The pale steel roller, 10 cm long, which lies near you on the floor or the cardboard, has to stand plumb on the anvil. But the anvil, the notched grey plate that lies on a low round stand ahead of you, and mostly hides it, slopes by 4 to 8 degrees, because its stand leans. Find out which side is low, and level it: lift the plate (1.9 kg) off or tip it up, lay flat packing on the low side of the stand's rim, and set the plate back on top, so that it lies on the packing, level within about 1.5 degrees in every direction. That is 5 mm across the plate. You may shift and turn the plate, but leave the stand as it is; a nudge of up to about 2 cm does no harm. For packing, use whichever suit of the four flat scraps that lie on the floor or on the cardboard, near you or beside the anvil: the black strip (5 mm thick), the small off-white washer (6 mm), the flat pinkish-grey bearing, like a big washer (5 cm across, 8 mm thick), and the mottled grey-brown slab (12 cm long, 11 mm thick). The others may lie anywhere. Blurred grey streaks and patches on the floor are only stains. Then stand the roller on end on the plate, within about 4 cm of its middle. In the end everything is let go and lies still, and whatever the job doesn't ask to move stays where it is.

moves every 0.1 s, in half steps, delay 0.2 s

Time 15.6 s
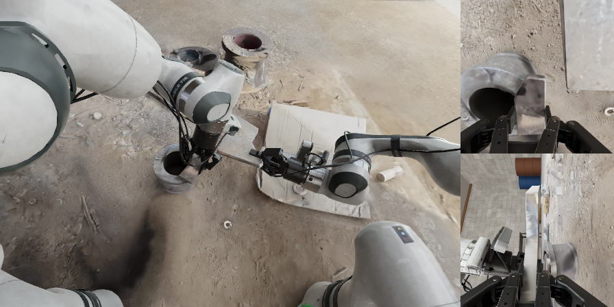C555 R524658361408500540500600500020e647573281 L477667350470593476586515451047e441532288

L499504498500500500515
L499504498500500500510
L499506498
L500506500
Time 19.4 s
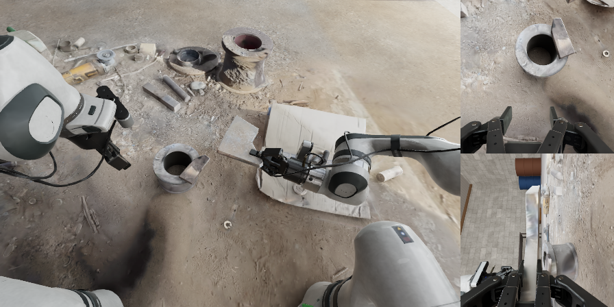C555 R524658361408500540500600499020e646573281 L432636337517597514565500424062e413525217

L495498497
hold
hold
hold
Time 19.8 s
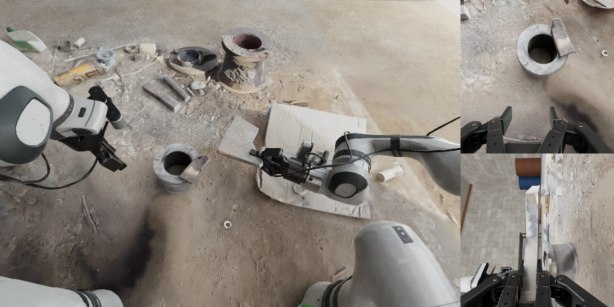C555 R524658361408500540499600499020e646573281 L431635336518597516564500424062e413526214

R496500498
R493500495
R482500491
R475500489
R463500484502502499490
R458500481
R447502474502504499490
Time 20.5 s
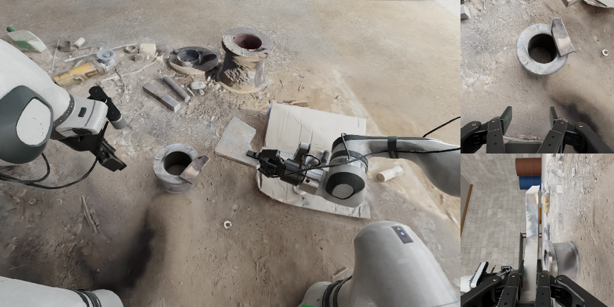C555 R520657359409499540499600500020e647576282 L430635336518597516565500424062e413526214

R441502471500504497490
R433502467499506498490
R431500464e500556528
R454500476e500542518
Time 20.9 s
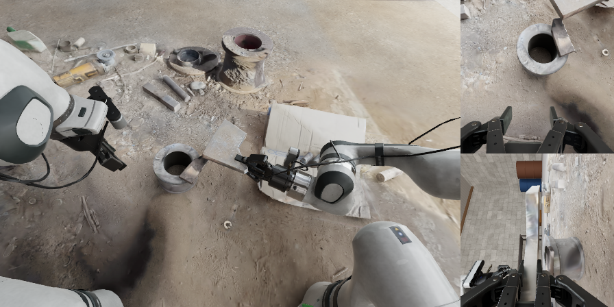C555 R509657354410500544500600500020e647583286 L430635336518597516565500424062e413526214

R454502473502500499490
R450502472503504497490
R450500469
R437502459
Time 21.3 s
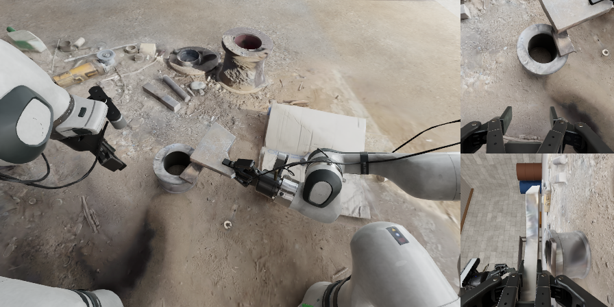C555 R500657350412499548500600501020e646590291 L430635336518597516565500424062e413526214

R439500462499500498490
R453498472
R442500460
R440500457502496499490
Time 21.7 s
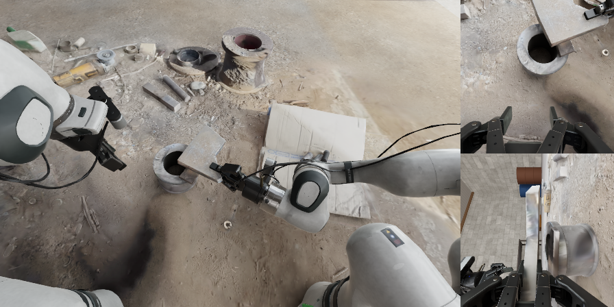C555 R489657345413500550500600500020e642594298 L430635336518597516565500424062e413526214

R450496466
R440498457503498500490
R437500454
R448496463502500499490e453492547
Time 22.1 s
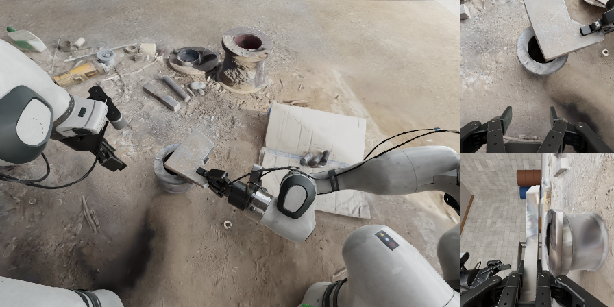C555 R481658341414500551500600501020e636598306 L430635336518597516565500424062e413526214

R452498459502494499490e449478548
R460498465504492499490
R462498467503492500490
R461502463501494502490e461498531
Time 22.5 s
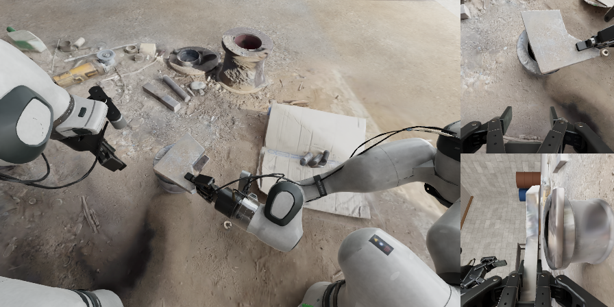C555 R473658338415500553501600501020e629598314 L430635336518597516565500424062e413526214

R473510468500494500490e461486528
R480510473503492500490
R485508476503490500490
R493510480503494500490
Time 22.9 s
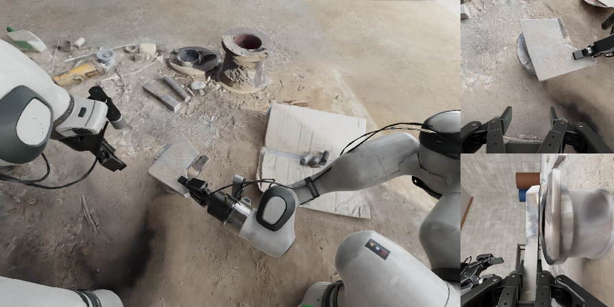C555 R468661335415500553501600500020e623598318 L430635336518597516565500424062e413526214

R495510478503494500490e486492509
R492510478502494499490e481484511
R492510478502492499490
R492510478500492497490
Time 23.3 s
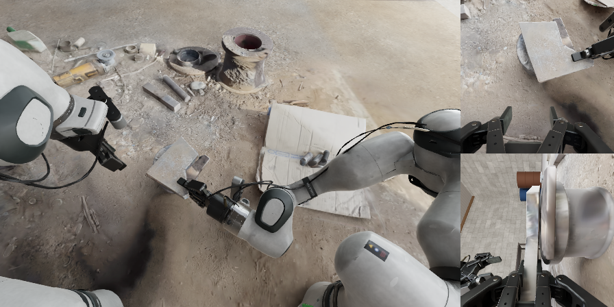C555 R468662336416499554500600502020e622598320 L430635336518597516565500424062e413526214

R493510480499492498522
R493508480499492498522
R493508480499492498522
R493512480497492497514
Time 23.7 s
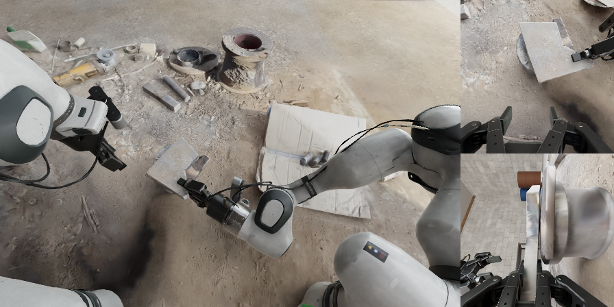C555 R468662335416498554499600502027e620596320 L430635336518597516565500424062e413526214

R495518478497492497505
R498522486498494494500
R499514493
R496506493
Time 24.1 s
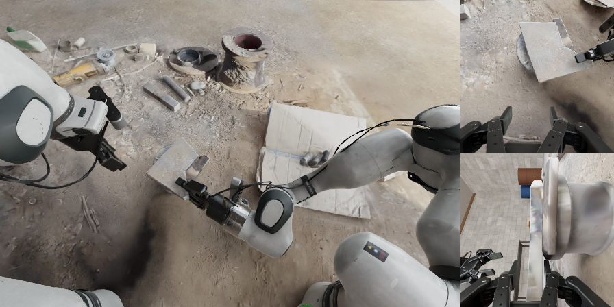C555 R468663334414499551500600502042e620596320 L430635336518597516565500424062e413526214

R499504496
R500504497
hold
hold
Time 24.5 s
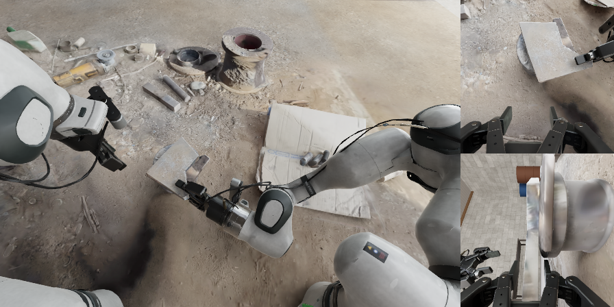C555 R467663333414500550501600502041e620596321 L430635336518597516565500424062e413526214

R510500497
R519500494
R544498487
R563496481e541468465
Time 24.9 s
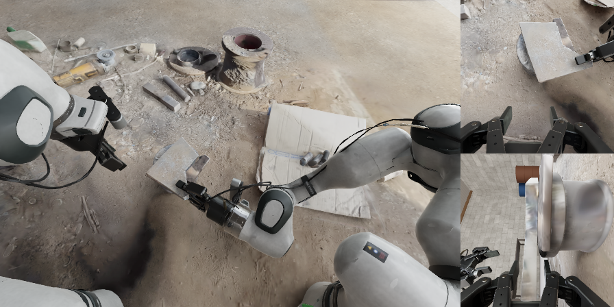C555 R468664332414500550501600502041e621594319 L430635336518597516565500424062e413526214

R571492482e551458455
R563486488500498503500
R543488492
R531488500501490502500
